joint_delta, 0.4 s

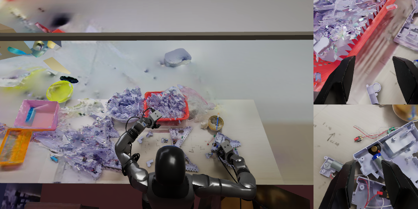R joints 17 -91 14 4 68 -10 30, 237 -310 60, 64 34 -69, 53 -84 7, 33. L joints -80 54 -52 8 -56 60 -20, 377 75 115, 43 -48 -77, -79 -61 -6, 49. Camera -120 45 1102, 54 3 -84, 5 -100 -1

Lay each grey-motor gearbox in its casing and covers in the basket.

R581510471441540445407506 L472515422502575428359496
